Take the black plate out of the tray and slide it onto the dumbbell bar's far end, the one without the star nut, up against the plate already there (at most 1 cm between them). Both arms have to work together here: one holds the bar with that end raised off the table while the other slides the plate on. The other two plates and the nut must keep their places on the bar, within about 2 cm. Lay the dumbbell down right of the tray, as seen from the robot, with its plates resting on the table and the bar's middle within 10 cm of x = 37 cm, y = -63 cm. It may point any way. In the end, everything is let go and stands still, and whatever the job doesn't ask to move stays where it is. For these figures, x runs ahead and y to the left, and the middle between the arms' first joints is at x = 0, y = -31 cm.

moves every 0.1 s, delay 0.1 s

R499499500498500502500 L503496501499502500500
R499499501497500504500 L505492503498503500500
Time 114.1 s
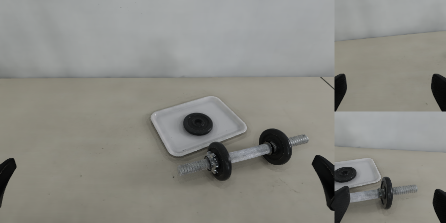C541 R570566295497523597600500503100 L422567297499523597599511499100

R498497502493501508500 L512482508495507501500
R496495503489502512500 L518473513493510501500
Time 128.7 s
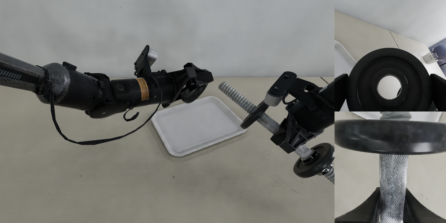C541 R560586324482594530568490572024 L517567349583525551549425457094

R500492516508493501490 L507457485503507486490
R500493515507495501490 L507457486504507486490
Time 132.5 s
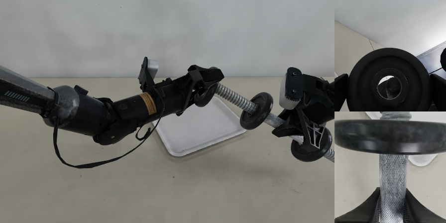C541 R561584328468589531538482591024 L522562341584505554532415458094

L514499493503503498490
L514497495503503498490
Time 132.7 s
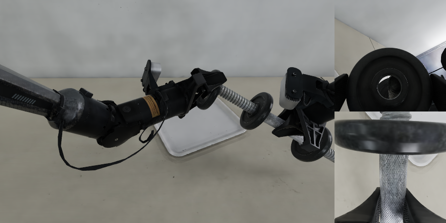C541 R561584328468589531538482591024 L523563341584506554532415458094

L515496495502504499490
R498500499 L517497494501507501490
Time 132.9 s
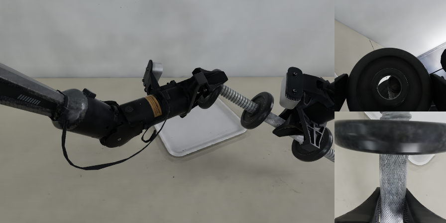C541 R562584328468589532539482590024 L524563342584505554532415458094

R497500499 L517498493500510503490
R497500498 L517502492499513505490
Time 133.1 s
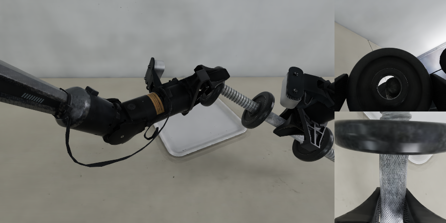C541 R562584328469589532540482590024 L525562343584504553531415458094

R497500498 L515506490498515507490
R498500498 L514508491497513507490
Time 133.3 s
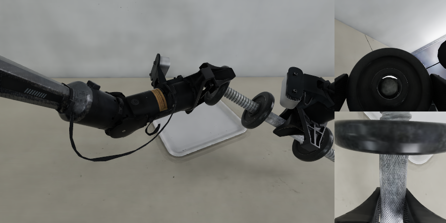C541 R562584328468589532539482590024 L528562341588507547530415456094

L513507492497511505490
L514507493499507503490
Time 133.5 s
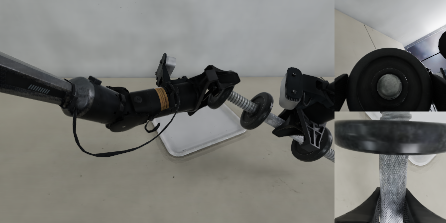C541 R561584328468589531538482591024 L531564340591512540530415456094

L514507493500504501490
L517509492
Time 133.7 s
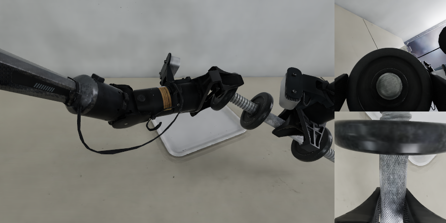C541 R561584328468589531538482591024 L533565339592513538530416456094

L522511491501500500490
L524513491
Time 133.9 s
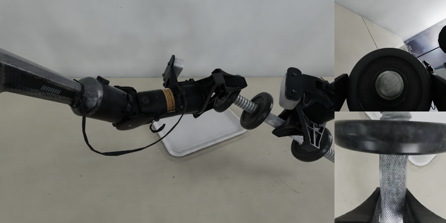C541 R561584328468589531538482591024 L535566339592512538530416456094

L522513492
L517510494
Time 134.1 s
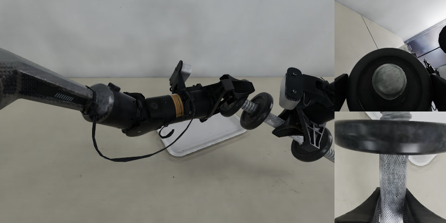C541 R561584328468589531538482591024 L538568337592512538530416455094

L513508496
L511508496
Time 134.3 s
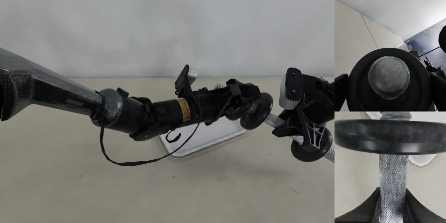C541 R561584328468589531538482591024 L542569336592512538530416455094

L510508496
L509508497
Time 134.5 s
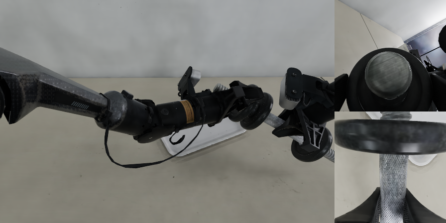C541 R561584328468589531538482591024 L543570336592512538530416455094

L508508497
L508509498
